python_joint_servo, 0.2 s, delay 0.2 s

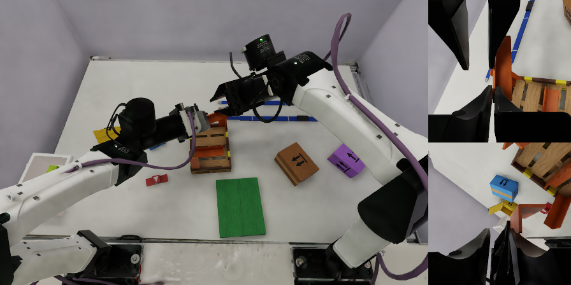R joints 31 106 99 -49 -11 96, 369 1 221, 36 46 -81, -77 -35 -54, 25. L joints -31 81 43 23 28 39, 345 38 197, 51 -84 -22, -79 -34 -51, 2. Camera 9 3 706, 45 1 -89, 2 -100 -1
right.servo_j([0.544, 1.850, 1.736, -0.857, -0.197, 1.680])
right.gripper.move(0.025)
left.servo_j([-0.548, 1.422, 0.752, 0.406, 0.483, 0.681])
left.gripper.move(0.002)

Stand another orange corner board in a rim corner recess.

right.servo_j([0.529, 1.852, 1.824, -0.958, -0.220, 1.674])
right.gripper.move(0.026)
left.servo_j([-0.545, 1.424, 0.754, 0.396, 0.460, 0.681])
left.gripper.move(0.000)
